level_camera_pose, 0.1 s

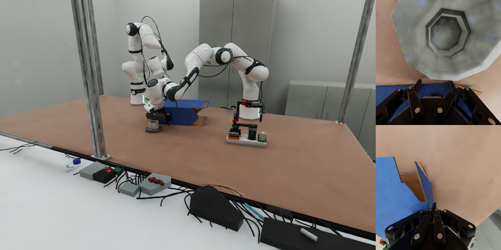R -147 374 1705, 33 94 -8, 21 1 98, 0. L -173 482 1446, 9 88 46, -98 -1 21, 81. Camera 487, 0 32 95, 100 0 0
R463593676533594492521501598000 L457620611509588546402499521081

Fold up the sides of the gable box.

R463592677533594492521501598000 L457620611510588546402500521080
